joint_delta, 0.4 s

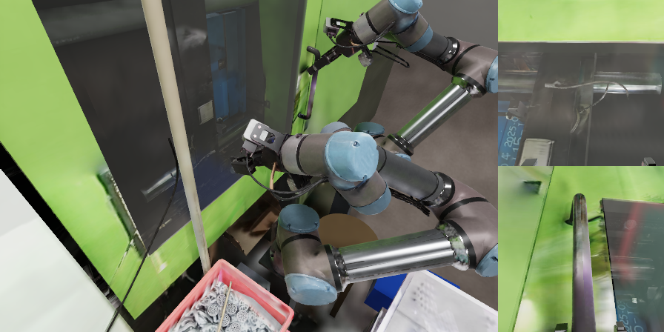R joints 142 -129 108 -103 -121 38, 192 -61 470, 71 6 -70, -9 100 0, 37. L joints 130 -163 135 -112 -133 25, 148 368 391, 87 -16 -47, 13 99 -10, 77. Camera -177 767 780, 47 -60 -64, -79 -62 0

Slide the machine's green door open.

R516514496491499502483 L626556527536577515462
